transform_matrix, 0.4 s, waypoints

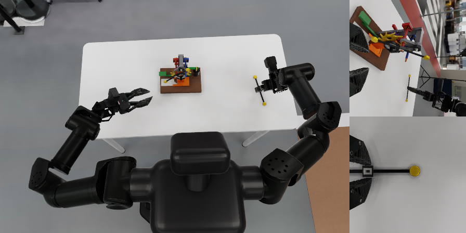R 513 -422 14, 23 3 -97, 19 -98 2, 23. L 424 179 184, 43 -84 -33, -89 -46 0, 27. Camera -24 57 1250, 30 0 -95, -2 -100 -1
right matrix: 0.953 0.192 0.234 0.513 0.190 -0.981 0.030 -0.422 0.236 0.016 -0.972 0.014; gripper: 0.023
left matrix: 0.156 -0.890 0.429 0.424 -0.293 -0.456 -0.840 0.179 0.943 0.005 -0.332 0.184; gripper: 0.027

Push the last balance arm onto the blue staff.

right matrix: 0.954 0.189 0.233 0.512 0.188 -0.982 0.027 -0.421 0.234 0.018 -0.972 0.024; gripper: 0.000
left matrix: 0.157 -0.890 0.428 0.424 -0.293 -0.456 -0.840 0.179 0.943 0.006 -0.332 0.184; gripper: 0.028
